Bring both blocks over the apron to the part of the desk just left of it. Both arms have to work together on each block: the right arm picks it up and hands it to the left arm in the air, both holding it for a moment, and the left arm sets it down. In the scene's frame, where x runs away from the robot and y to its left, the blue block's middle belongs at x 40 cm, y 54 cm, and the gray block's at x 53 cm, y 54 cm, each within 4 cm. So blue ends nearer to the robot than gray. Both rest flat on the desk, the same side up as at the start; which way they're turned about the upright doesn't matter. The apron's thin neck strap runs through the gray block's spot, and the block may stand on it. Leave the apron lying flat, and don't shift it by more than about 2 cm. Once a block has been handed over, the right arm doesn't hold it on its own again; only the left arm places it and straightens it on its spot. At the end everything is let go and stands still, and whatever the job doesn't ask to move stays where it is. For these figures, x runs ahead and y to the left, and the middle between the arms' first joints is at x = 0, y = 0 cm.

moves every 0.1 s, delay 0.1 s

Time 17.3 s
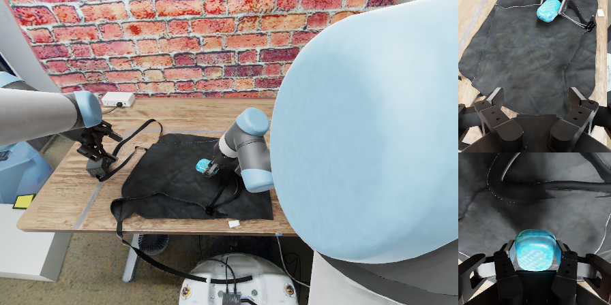C547 R477646369455587520459500409050 L413622369556582510518500402085

R475476495501465500490 L571497489
R475480495501468500490 L563499490
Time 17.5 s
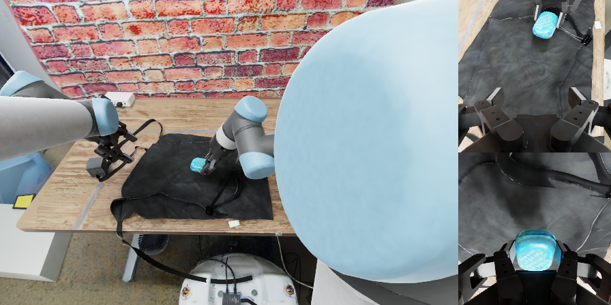C547 R473642368451587509481500402050 L426621367556582510518500402085

R477484495500471500490 L554500492
R483490496500480500490 L538501494
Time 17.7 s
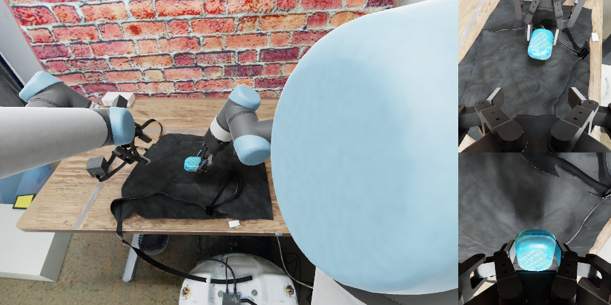C547 R469639368450587499501500400050 L437621365556582510518500402085

R487493497500486500490 L528501495
R494496498500494500490 L514502497
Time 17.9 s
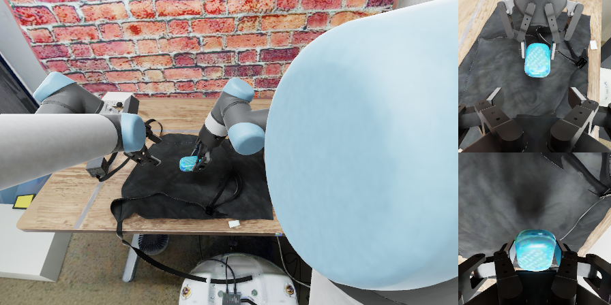C547 R466637367451587493514500401050 L444621364556582510518500402085

R497498499500497501490 L506502498
hold
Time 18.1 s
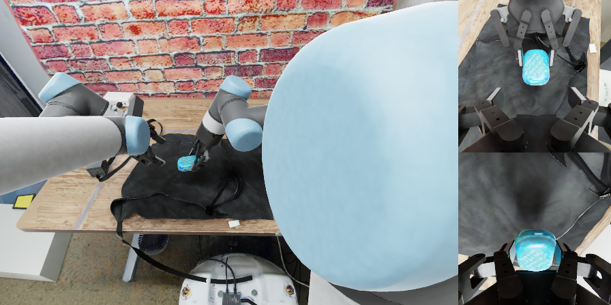C547 R465636367451587491517500402050 L446621364556582510518500402085

L500502499
L500502499
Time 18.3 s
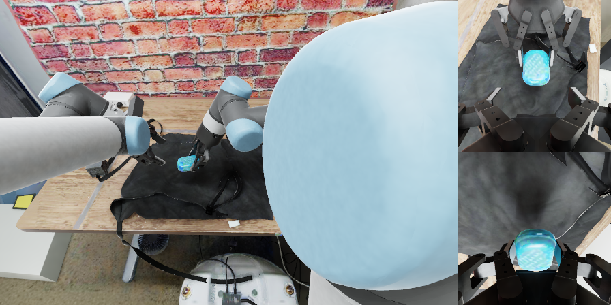C547 R465636367451587491518500402050 L446621364556582510518500402085

L500502499
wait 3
L508511501500501499481
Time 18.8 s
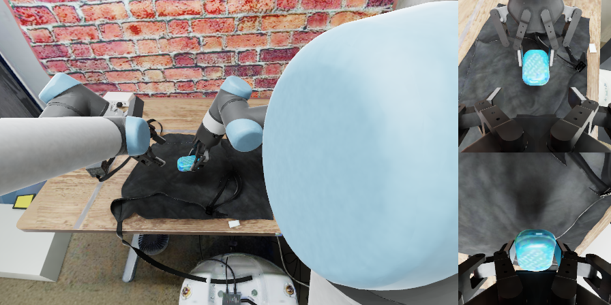C547 R465636367450586491518500402050 L446621363556582510518500402085

L517522503500501499481
L525533504500501500482
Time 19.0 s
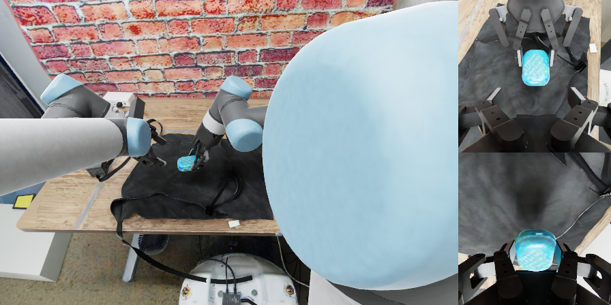C547 R465636367450586491518500402050 L448623364557582510517500402076

L528536505
L522529504
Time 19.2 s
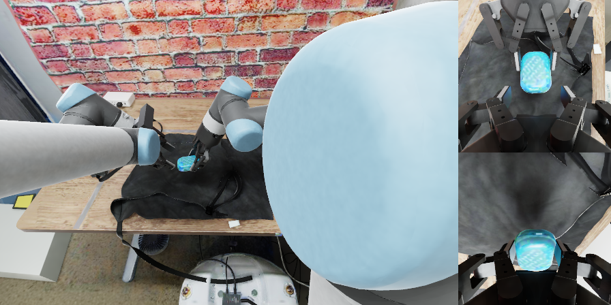C547 R465636367450586491518500402050 L453629364557582510517500401066

L516520503
L507509501
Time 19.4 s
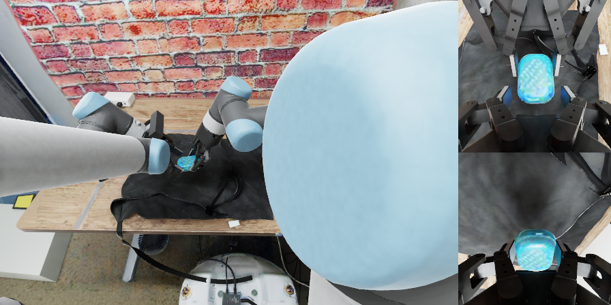C547 R465636367450586491518500402050 L457634365557582510517500401066

L504504500
hold
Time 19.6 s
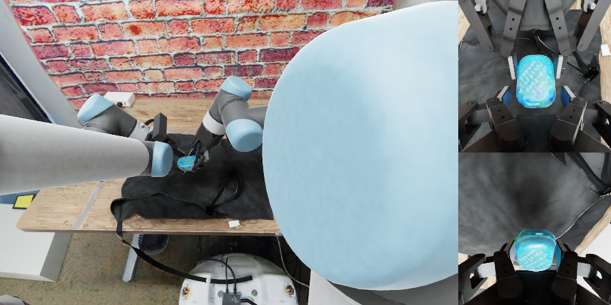C547 R465636367450586491518500402050 L458636365557582510517500401066

hold
L500501500500500500485
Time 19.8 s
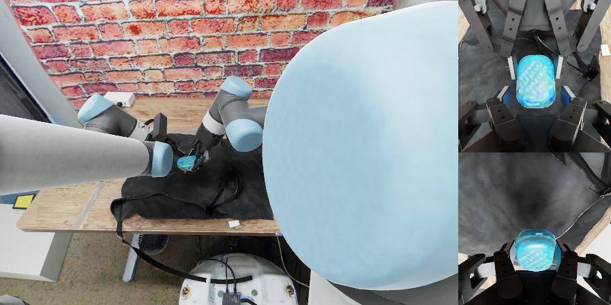C547 R465636367450586491518500402050 L458636365557582510517500401066

L500501500500500500485
L500500500500500500486
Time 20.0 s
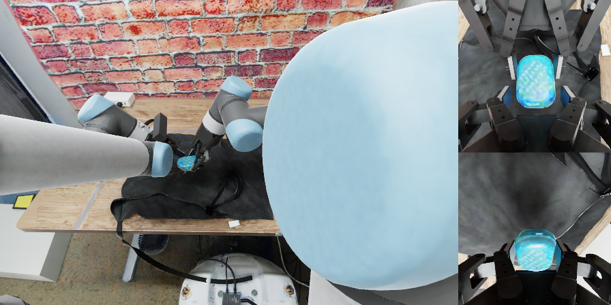C547 R465636367450586491518500402050 L458636365557582510517500401058

hold
hold
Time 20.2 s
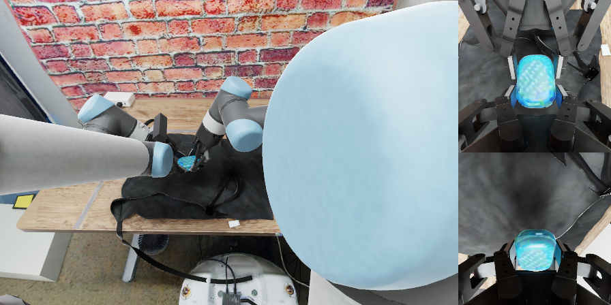C547 R465636367450586491518500402050 L458636365557582510517500401051

hold
L500500500500500500460
L500500500500500500460
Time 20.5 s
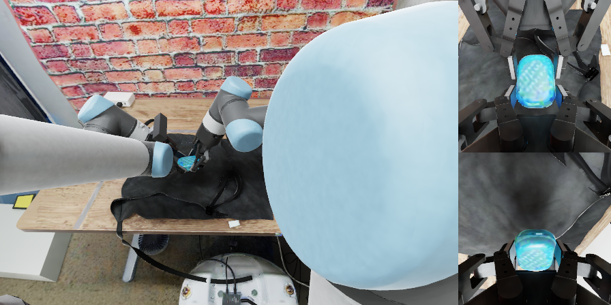C547 R465636367450586491518500402050 L458636365556582510517500401051

L500500500500500500460
hold
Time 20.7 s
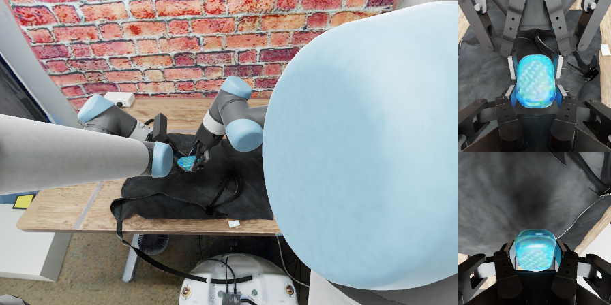C547 R465636367451586491518500402050 L458636365557582510517500401051

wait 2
R500500500500500500535
R500500500500500500535
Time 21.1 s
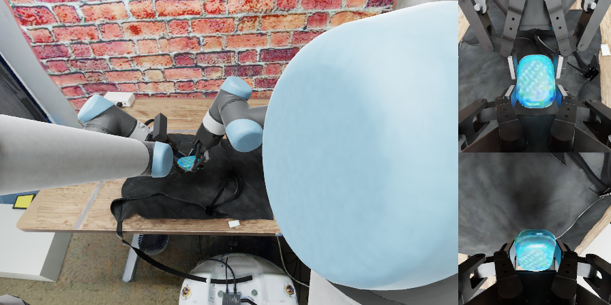C547 R465636367451586491518500402050 L458636365557582510517500401051

R503494501500500500535 L489500498
R506489502500500500526 L477499496
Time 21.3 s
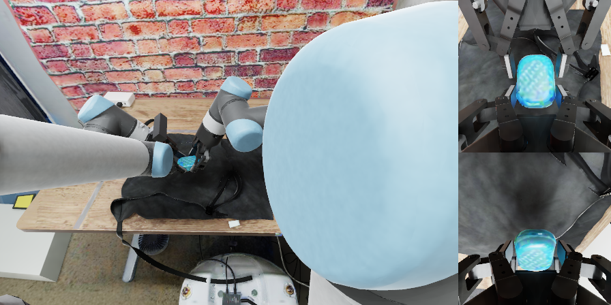C547 R465636367451586491518500402065 L457636365556582510517500401051

R514479502500500500514 L455498491
R519473503 L440496489
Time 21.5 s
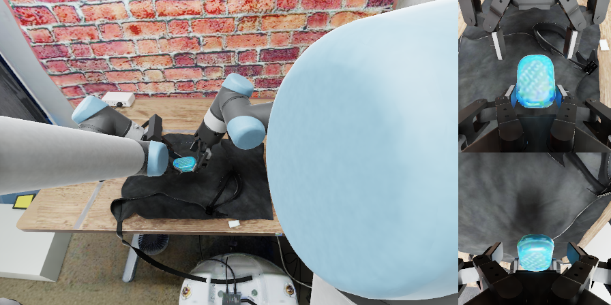C547 R466634367451586491518500402084 L452636364556582509517500401051

R528465503 L428495487
R533463503 L426494488
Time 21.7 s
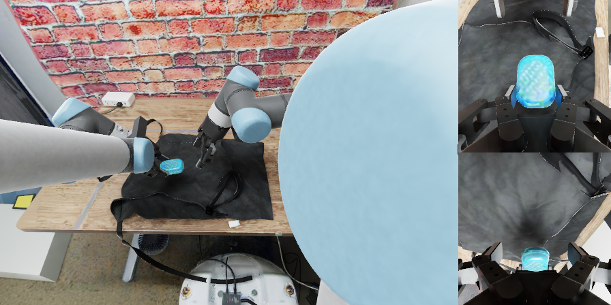C547 R470628367451586491518500402085 L441636362556582509517499401051

R535466501 L426494488
R534470501 L426494488
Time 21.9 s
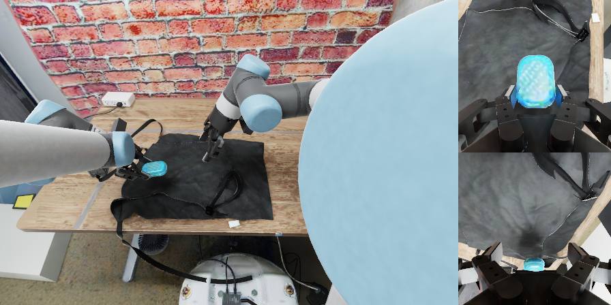C547 R476622368451586491518500402085 L427635359556582509517499401051

R529477500 L426496487
R525481500 L425496487
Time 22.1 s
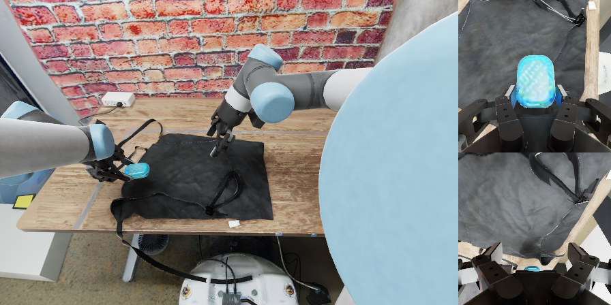C547 R482617367450586491518500402085 L414634357556582509517499401051

R517487500 L425500487
R513490501 L425504487
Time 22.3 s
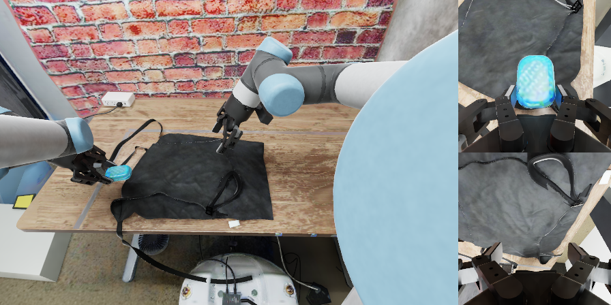C547 R486614367450586491518500402085 L400634354557582509517500401051

R507495501 L427516487
R504498500 L429524488
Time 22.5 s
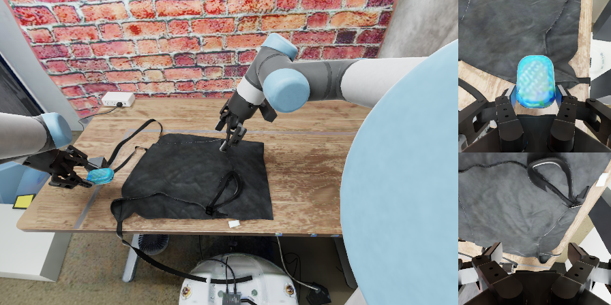C547 R488612367450586491518500402085 L387635352557582509517500401051

L445540491
L459550493
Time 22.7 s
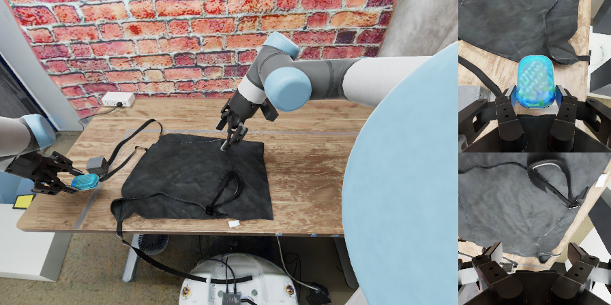C547 R489612367450586491518500402085 L374640350557582509517500401051

L479550497
L489542499
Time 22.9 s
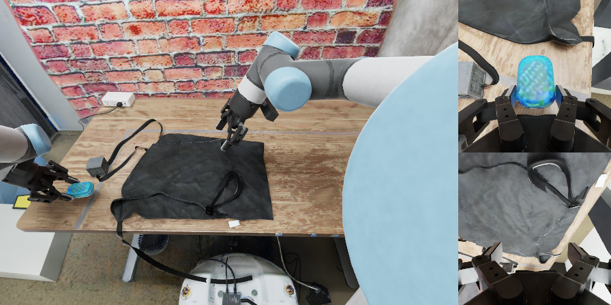C547 R489612367450586491518500402085 L368650348557582509517500401051

L497527501
L498520500
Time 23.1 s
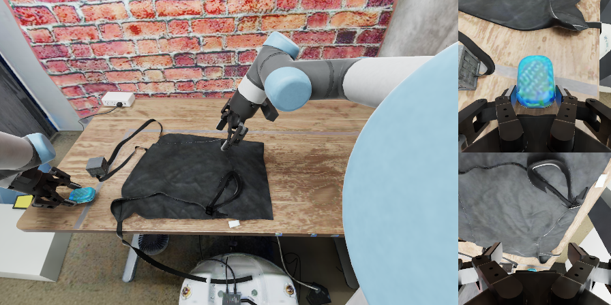C547 R489612367450586491518500402085 L367656349557582509517500401051

L499509500
L499505499
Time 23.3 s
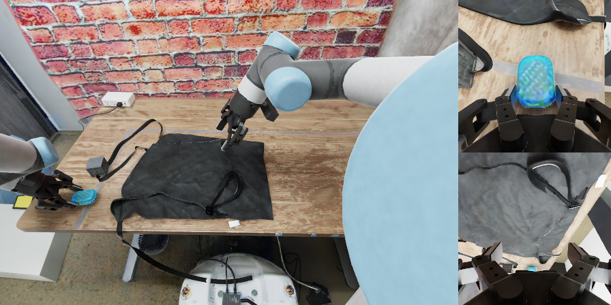C547 R489612367450586491518500402085 L367659349557582510517500401051

hold
hold
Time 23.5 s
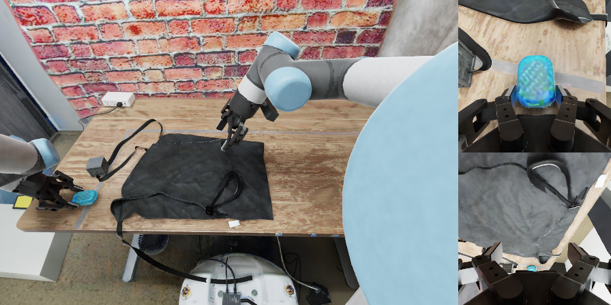C547 R489612367450586491518500402085 L367660349557582510517500401051

L499501499500500500534
L499501499500500500534
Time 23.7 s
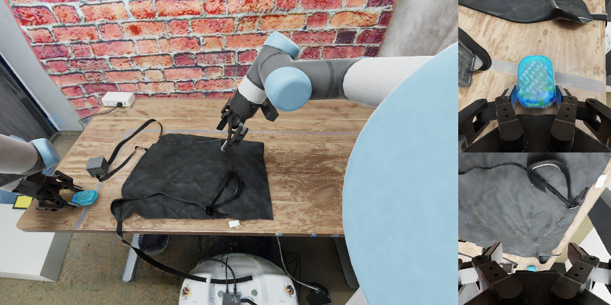C547 R489612367450586491518500402085 L366660349557582510517500401051

L495494499500500500534
L490486498500500500527
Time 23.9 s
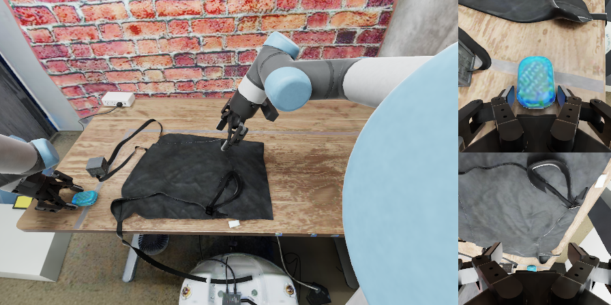C547 R489612367450586491518500402085 L366660348557582510517500401064

L480471497500500500513
L473461496
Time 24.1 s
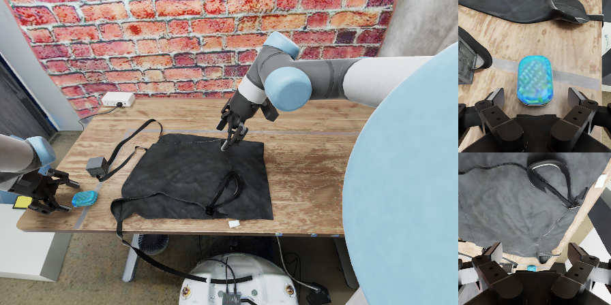C547 R489612367450586491518500402085 L364657348557582509517499401084

L469455496
L469455496
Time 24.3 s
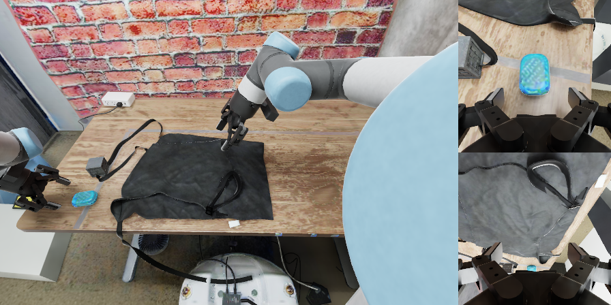C547 R489612367450586491518500402085 L359650347557582509517499401084

L476464497
L482472498
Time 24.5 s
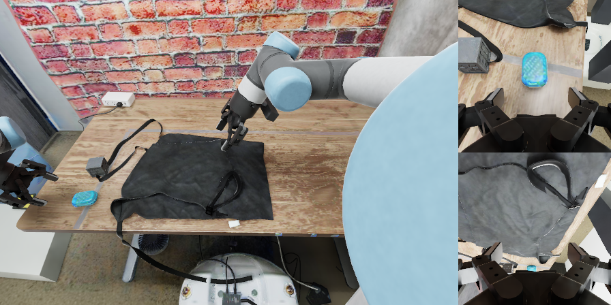C547 R489612367450586491518500402085 L354643346557582509517499401084

L491485499
L495491501
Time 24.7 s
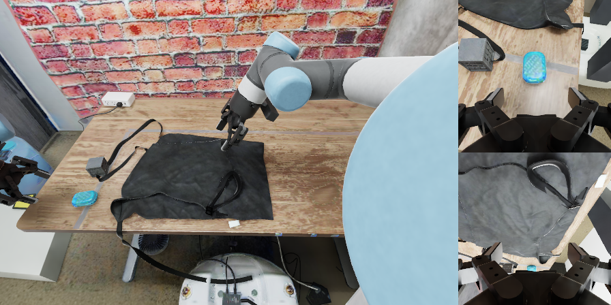C547 R489612367450586491518500402085 L352639346557582509517499401084

L498497501
L498497501
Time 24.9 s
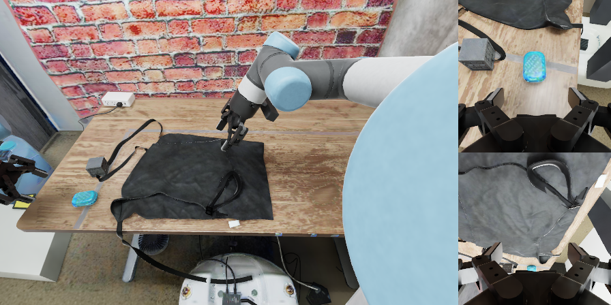C547 R489612367450586491518500402085 L351638345557582509517499401084

L498497501
L499497502
L499497501
L499498501
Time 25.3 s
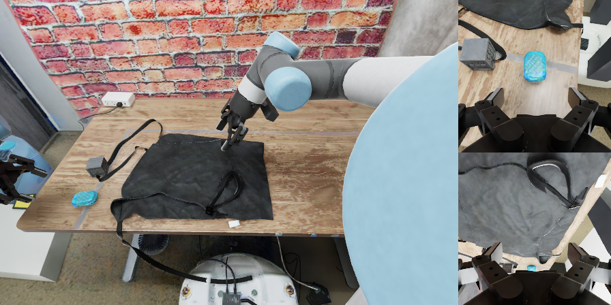C547 R489612367450586491518500402085 L351638346557582509517500401084

hold
hold
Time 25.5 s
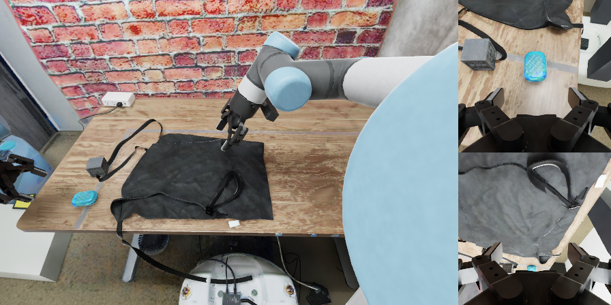C547 R489612367450586491518500402085 L351638346557582509517500401084

hold
hold
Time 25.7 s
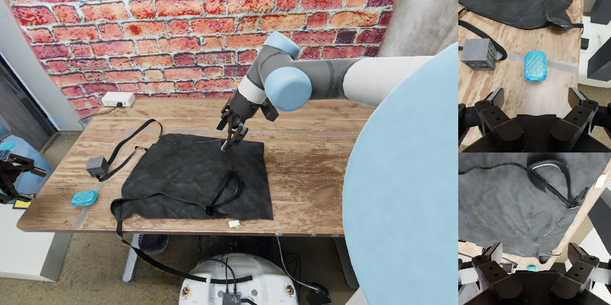C547 R489612367451586491518500402085 L351638346557582509517500401084

hold
hold
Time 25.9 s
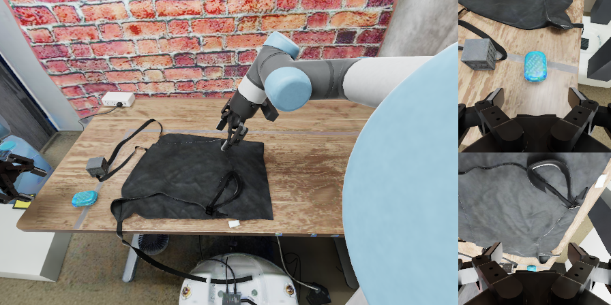C547 R489612367451586491518500402085 L351638346557582509517500401084

hold
hold
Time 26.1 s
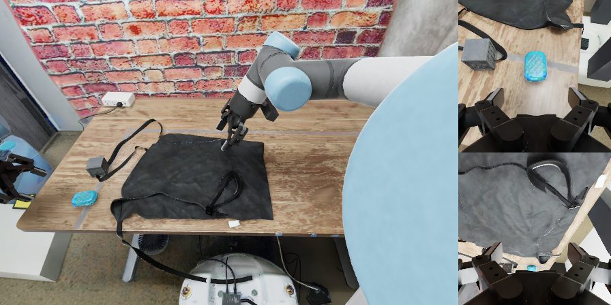C547 R489612367450586491518500402085 L351638346557582509517500401084

hold
hold
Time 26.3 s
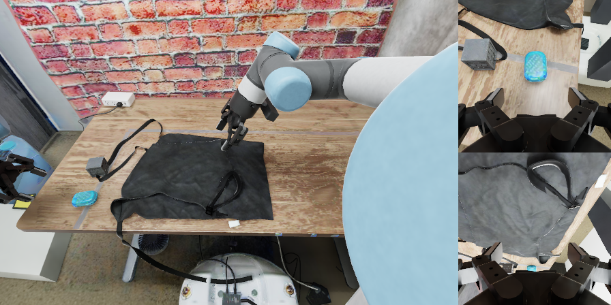C547 R489612367451586491518500402085 L351637346557582509517500401084

hold
hold
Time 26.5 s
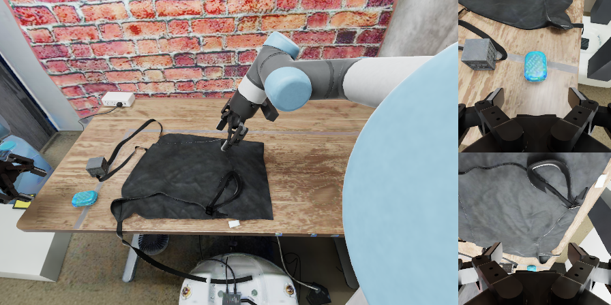C547 R489612367451586491518500402085 L351637346557582509517500401084

hold
hold
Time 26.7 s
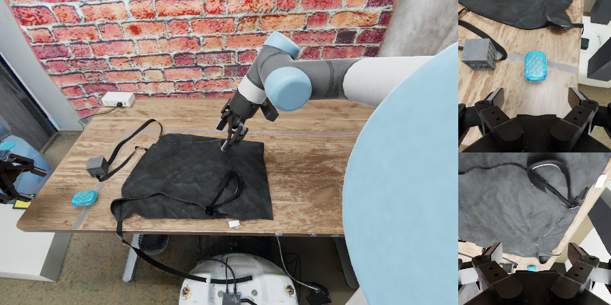C547 R489612367451586491518500402085 L351637346557582509517500401084

done
